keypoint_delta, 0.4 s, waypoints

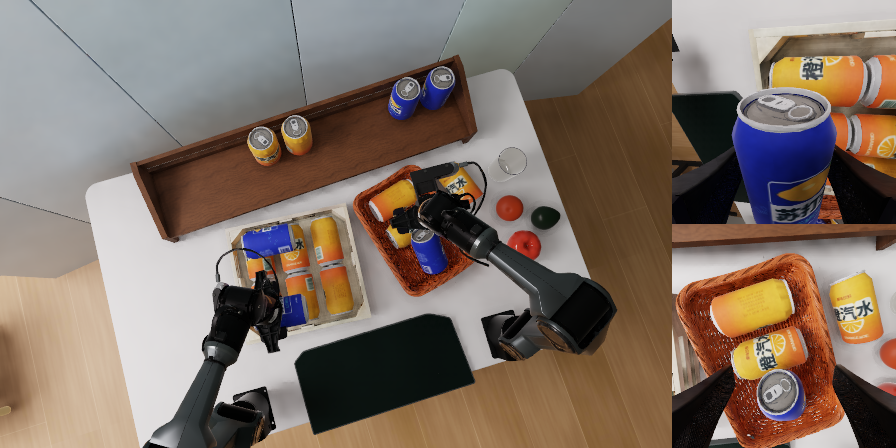R 196 999 176, 3 98 18, 97 -7 24, 91. L -124 1004 -43, 20 97 -12, -20 16 97, 66. Camera 1152, 0 99 15, 100 0 0

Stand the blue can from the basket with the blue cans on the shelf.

R523511459509494405494512467 L499491501508493465492507544
